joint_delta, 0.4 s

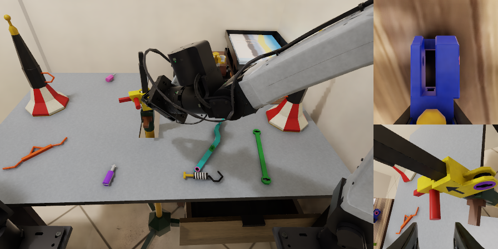R joints 55 93 49 17 6 57, 282 62 145, 59 67 -46, 19 -67 -72, 32. L joints 65 126 98 -60 6 77, 195 690 30, 11 -2 -99, -21 -98 0, 26. Camera -166 -14 465, 75 -2 -66, -1 -100 3

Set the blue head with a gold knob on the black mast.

R500500500500500500501 L498485531473499499474
